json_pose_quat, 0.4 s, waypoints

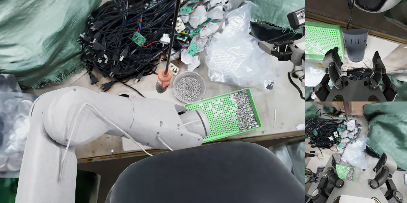R 454 -343 340, 79 22 -57, 28 -96 1, 121. L 241 -63 78, -1 1 -100, -25 97 1, 93. Camera 194 26 1023, 18 -2 -98, -13 -99 0
{"right": {"position": [0.454, -0.343, 0.340], "rotation": [0.059, -0.878, -0.129, -0.458], "gripper": 0.121}, "left": {"position": [0.241, -0.063, 0.078], "rotation": [0.003, 0.126, -0.992, -0.003], "gripper": 0.093}}

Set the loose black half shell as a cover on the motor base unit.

{"left": {"position": [0.237, -0.035, 0.134], "rotation": [0.002, 0.126, -0.992, -0.002], "gripper": 0.094}}
